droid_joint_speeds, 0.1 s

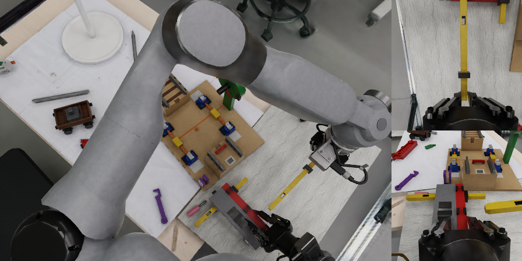R joints -72 62 14 118 -14 -27 -67, 294 13 53, 11 76 -64, 99 -15 0, 30. L joints 132 84 -84 -82 -3 -27 54, 506 -33 133, 9 0 -100, 11 99 1, 12. Camera 91 35 1016, 29 24 -93, 64 -77 0

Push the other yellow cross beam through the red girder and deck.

[0.00, 0.00, 0.00, 0.00, 0.00, 0.00, 0.00, 0.78, 0.18, 0.05, 0.06, 0.02, 0.27, 0.20, -0.15, 1.00]
